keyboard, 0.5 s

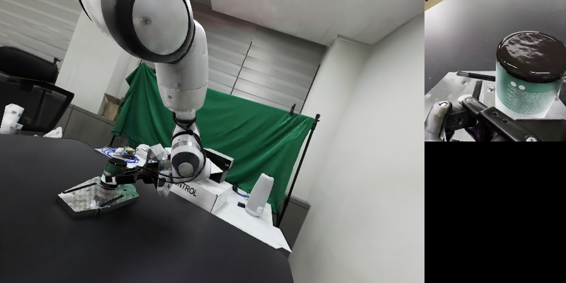R -273 268 603, -91 42 -6, -7 1 100, 84. Camera 349, 2 4 100, 93 -37 0

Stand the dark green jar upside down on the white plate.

> d1 r1
